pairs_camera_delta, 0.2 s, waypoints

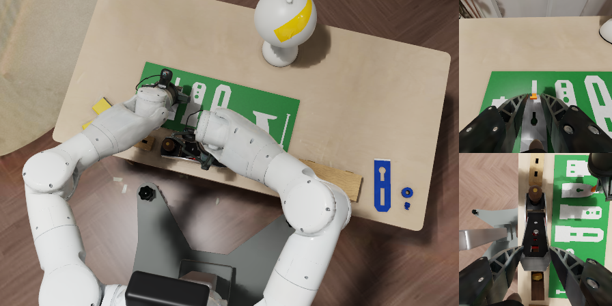R -63 -11 1313, -15 16 98, 23 -95 20, 50. L -179 -205 1439, 14 -36 92, 97 25 -5, 22. Camera 1413, -1 -21 -98

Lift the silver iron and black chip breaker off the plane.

R: position x=-2 y=-4 z=-4 rotation rx=+0.5 ry=-0.5 rz=+0.1 grip=-12 | L: position x=+0 y=+0 z=+0 grip=+1
